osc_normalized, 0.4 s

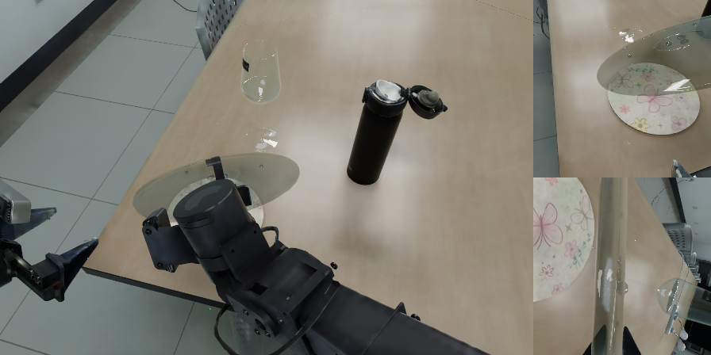R 354 55 162, 79 36 -51, 45 23 86, 8. L 275 255 152, 84 -37 -40, -40 -92 1, 86. Camera 67 -56 593, 61 11 -78, 17 -98 0

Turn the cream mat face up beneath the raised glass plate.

[0.056, 0.125, -0.064, 0.002, -0.002, -0.003, 1.00, -0.003, -0.001, 0.002, -0.004, -0.003, -0.007, -1.00]
